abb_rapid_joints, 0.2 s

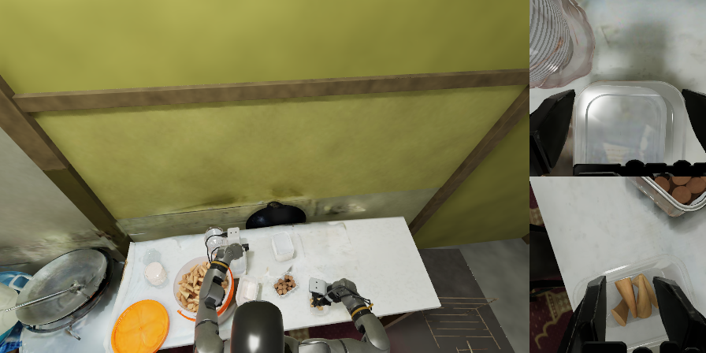R joints -16 -74 30 -2 25 11 63, 216 -205 71, 4 49 -87, 97 -22 -7, 35. L joints -68 21 -31 52 -80 53 45, 423 112 72, 48 8 -87, 15 -99 -2, 77. Camera -81 0 1132, 66 -1 -75, -1 -100 1
T_ROB_R: MoveAbsJ [-16.0,-74.2,30.2,-2.2,24.7,10.6,62.6], vmax, fine, tool0;
T_ROB_R: g_MoveTo 34.5;
T_ROB_L: MoveAbsJ [-68.5,21.4,-30.8,52.3,-79.7,53.0,44.8], vmax, fine, tool0;
T_ROB_L: g_MoveTo 77.5;

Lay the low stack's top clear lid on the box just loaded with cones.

T_ROB_R: MoveAbsJ [-14.1,-73.0,23.5,-14.6,31.6,18.2,47.4], vmax, fine, tool0;
T_ROB_R: g_MoveTo 42.2;
T_ROB_L: MoveAbsJ [-68.7,20.6,-20.0,40.9,-87.6,45.1,61.9], vmax, fine, tool0;
T_ROB_L: g_MoveTo 66.9;
